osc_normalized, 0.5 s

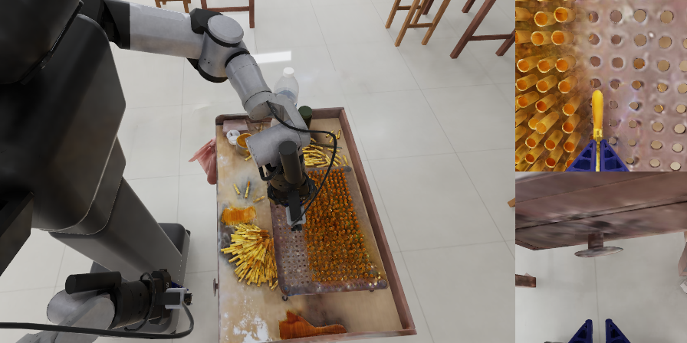R 161 -186 -26, 54 27 -80, 8 -96 -28, 10. L 454 23 80, 22 -13 -97, -97 -9 -21, 5. Camera 356 -321 825, -1 53 -85, 100 2 0

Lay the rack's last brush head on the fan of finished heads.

[0.000, 0.000, 0.000, 0.000, 0.000, 0.000, 0.82, -0.054, -0.011, 0.179, 0.000, 0.005, -0.001, 1.00]
